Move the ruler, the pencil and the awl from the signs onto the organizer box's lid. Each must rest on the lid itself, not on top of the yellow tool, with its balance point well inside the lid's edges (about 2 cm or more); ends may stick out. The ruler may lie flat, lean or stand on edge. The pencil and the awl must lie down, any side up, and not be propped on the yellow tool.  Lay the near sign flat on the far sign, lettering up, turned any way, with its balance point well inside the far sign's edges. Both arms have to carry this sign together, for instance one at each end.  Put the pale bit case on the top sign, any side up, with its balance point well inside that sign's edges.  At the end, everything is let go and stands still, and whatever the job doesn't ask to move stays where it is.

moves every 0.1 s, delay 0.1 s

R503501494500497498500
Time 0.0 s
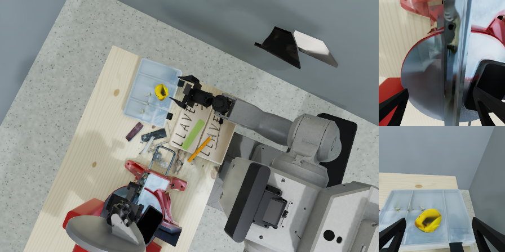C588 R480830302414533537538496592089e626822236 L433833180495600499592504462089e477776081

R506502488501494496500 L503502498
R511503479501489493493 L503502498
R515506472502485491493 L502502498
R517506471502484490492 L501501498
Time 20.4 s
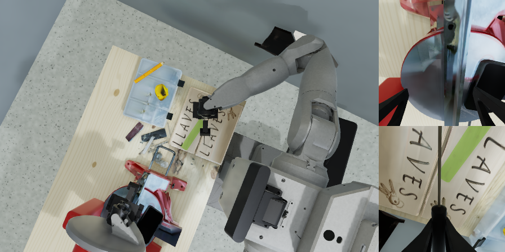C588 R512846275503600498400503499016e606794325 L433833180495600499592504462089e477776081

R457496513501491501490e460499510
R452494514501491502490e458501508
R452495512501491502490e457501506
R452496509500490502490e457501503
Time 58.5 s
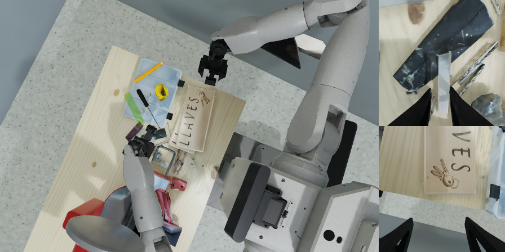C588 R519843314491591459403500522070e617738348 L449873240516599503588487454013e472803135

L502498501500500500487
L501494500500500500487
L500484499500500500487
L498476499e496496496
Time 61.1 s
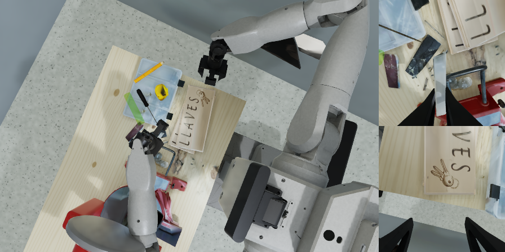C588 R519843314491591459403500522070e617738348 L465842246514599497576488436013e459790139

L546495530501521504490
L547500529501521504490
L548501529501521503490
L545501527501520503490e496490542
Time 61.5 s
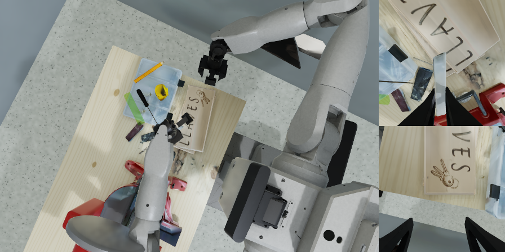C588 R519843314491591459403500522070e617738348 L483843256507600496556492417013e458788153

L543502525500519503490e497488542
L532508522501513503490
L526516521502508502490
L519529513501504501490
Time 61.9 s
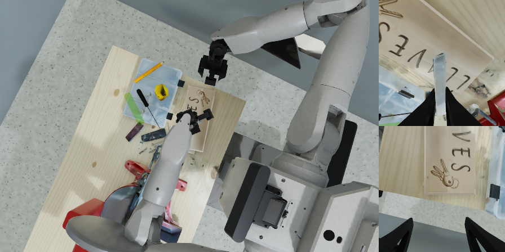C588 R519843314491591459403500522070e617738348 L498846265502600496539495408013e459788165

L516538505
L512531503
L508523503
L505517503e514516500
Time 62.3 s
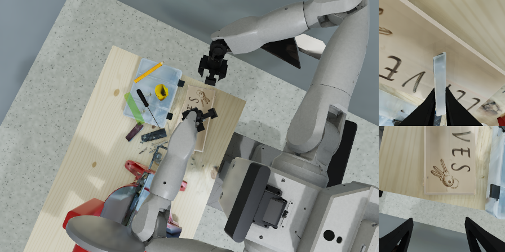C588 R519843314491591459403500522070e617738348 L501860265502600494538494408013e464794167

L504513503e514516499
L505510501
L504508499
L502503501500501499519
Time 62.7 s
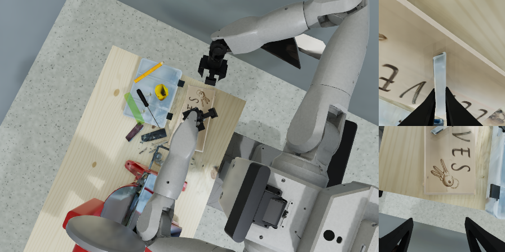C588 R519843314491591459403500522070e617738348 L502863266502600495538495408013e467797167

L501501502500501500519
L502500501500500500516
L502499502
L502500502
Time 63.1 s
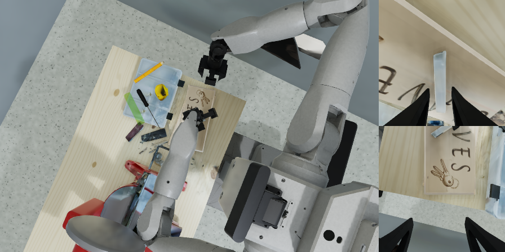C588 R519843314491591459403500522070e617738348 L501863266502600495538494408031e468798167

hold
hold
hold
hold
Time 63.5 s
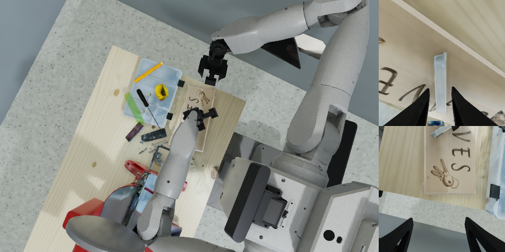C588 R519843314491591459403500522070e617738348 L502863267502600495538494408031e467797167

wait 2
L500488500
L500476499
L499465489500501500509
L495459482501500500509
L492464471500499501515
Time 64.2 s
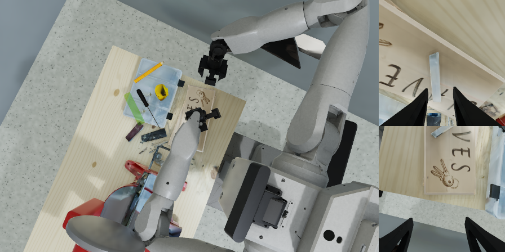C588 R519843314491591459403500522070e617738348 L504852264503600495536495407038e464794165

L492471465500499501511
L493477464500500500517
L495482462499500500512
L495485465499499500515
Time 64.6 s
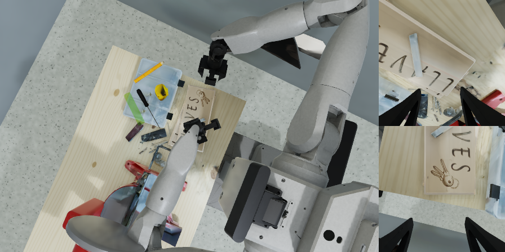C588 R519843314491591459403500522070e617738348 L502842250502600495537494407059e458788154

L495486469500499501510
L496492482500500500505
L497498493
L498500499
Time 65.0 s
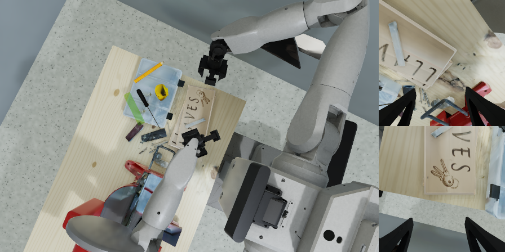C588 R519843314491591459403500522070e617738348 L501839242502600494537494407068e455785146

Le497496501
hold
hold
hold
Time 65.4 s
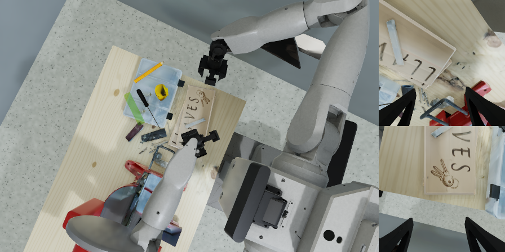C588 R519843314491591459403500522070e617738348 L501839242502600494537494407068e455785146

hold
hold
hold
hold
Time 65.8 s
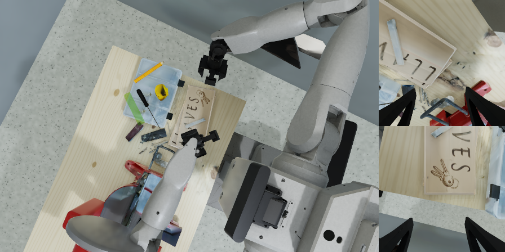C588 R519843314491591459403500522070e617738348 L501839242502600494537494407068e455785146

hold
hold
hold
hold
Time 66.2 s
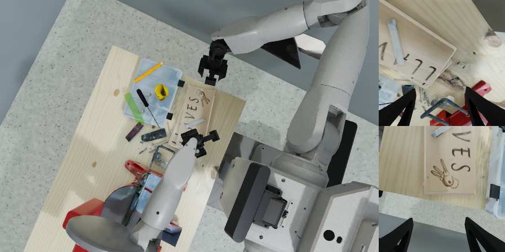C588 R519843314491591459403500522070e617738348 L501838242502600494537494407068e455785146

hold
hold
hold
hold
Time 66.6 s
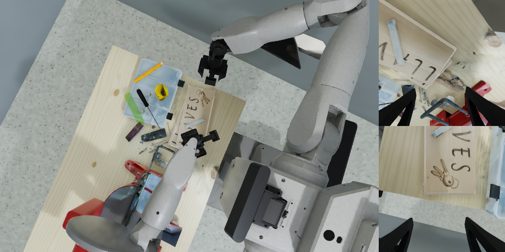C588 R519843314491591459403500522070e617738348 L501839242502600494537494407068e455785146

done
